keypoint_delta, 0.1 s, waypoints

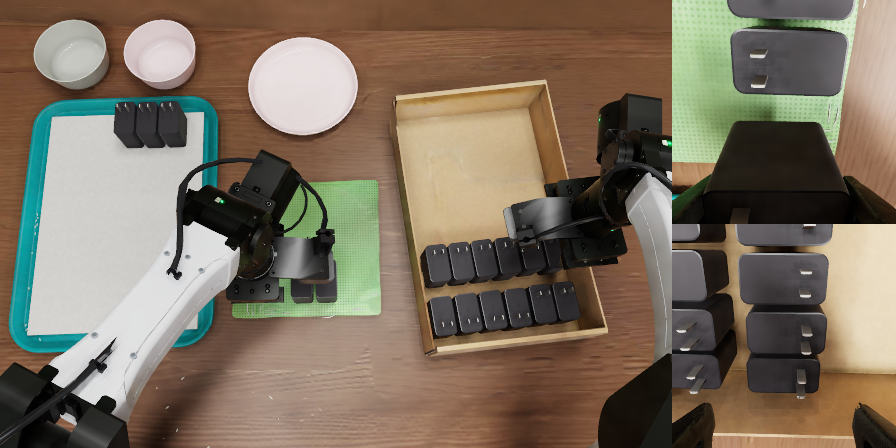R 315 745 203, 0 100 -1, -12 1 99, 67. L -97 778 159, 1 100 2, 2 2 -100, 56. Camera 877, 1 96 28, 100 -1 0

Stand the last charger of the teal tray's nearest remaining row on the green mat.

R500500500499500500499500500 L502514501494499508495503476
